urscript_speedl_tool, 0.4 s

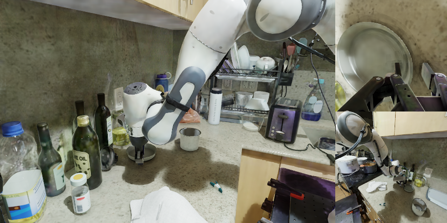R -101 446 728, -1 93 36, 5 36 -93, 37. Camera 471, 1 31 95, 100 -2 0

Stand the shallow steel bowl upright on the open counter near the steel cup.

speedl(in_tool([0.000, 0.000, -0.001, 0.00, 0.00, 0.00]), a=5)
rq_move(147)
